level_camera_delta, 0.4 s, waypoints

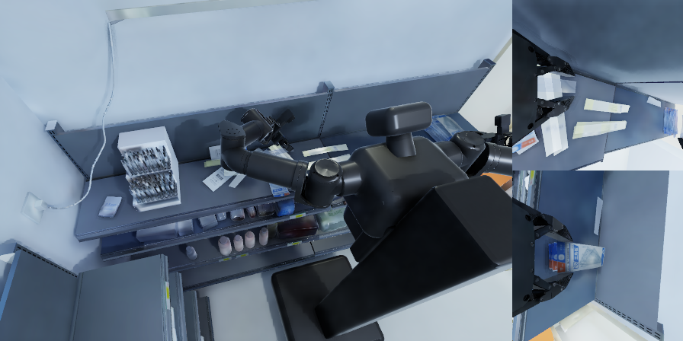R 1027 932 929, -19 56 81, 96 -7 28, 75. L 168 992 913, 53 80 27, 45 0 -89, 51. Camera 1027, 0 80 60, 100 0 0

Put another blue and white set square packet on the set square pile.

R499506502500500500487 L501506500501499499501
